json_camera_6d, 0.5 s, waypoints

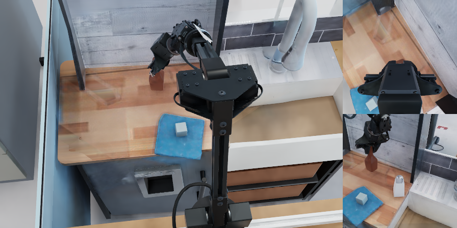R -34 -111 915, -45 28 85, 43 -76 48, 16. Camera 849, 0 -50 -87
{"arm": {"position": [-0.034, -0.111, 0.915], "rotation": [-0.783, -0.581, -0.223, 0.431, -0.765, 0.479], "gripper": 0.016}}

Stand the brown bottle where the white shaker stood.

{"arm": {"position": [-0.036, -0.113, 0.913], "rotation": [-0.783, -0.572, -0.243, 0.429, -0.781, 0.455], "gripper": 0.003}}
